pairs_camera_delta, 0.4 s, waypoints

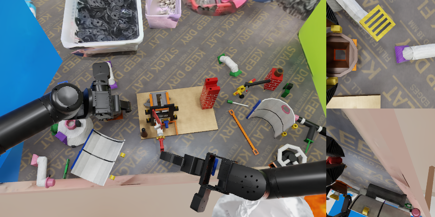R 5 163 849, -77 -14 62, -58 -27 -77, 12. L -182 12 906, -4 17 98, 99 -12 6, 89. Camera 873, 0 -42 -91

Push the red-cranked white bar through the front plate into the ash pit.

R: position x=-2 y=-9 z=+3 rotation rx=+0.2 ry=+0.0 rz=-0.1 grip=-12 | L: position x=+0 y=+0 z=+0 rotation rx=-0.1 ry=+0.0 rz=+0.0 grip=-41
